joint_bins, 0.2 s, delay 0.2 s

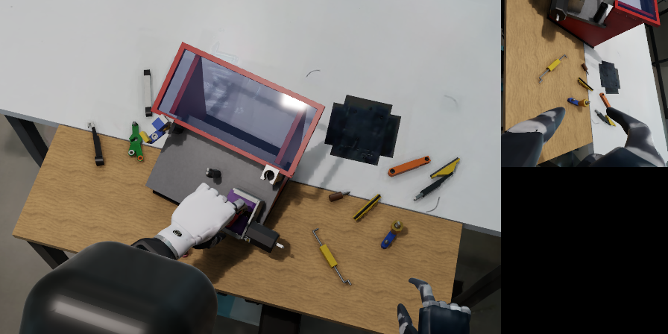R joints -19 -93 66 -49 11 25 -62, 322 -296 219, 63 49 -60, 71 -5 70, 41, tips 1 85 169, 1 144 182, -12 97 120, -32 101 120, -51 103 119. L joints -19 0 -22 -38 91 4 -65, 386 22 112, 29 -20 -93, 86 -36 35, 56, tips -14 101 158, -15 173 161, 5 116 106, 20 117 104, 41 119 105. Camera -16 -147 1315, 39 13 -91, 31 -95 0

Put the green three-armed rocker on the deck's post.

128 128 128 128 128 128 128 114 128 128 128 128 128 128 128 128 128 128 128 128 128 128 128 127 128 128 128 129 128 126 176 128 128 128 128 128 128 128 128 128 128 128 128 128 128 128
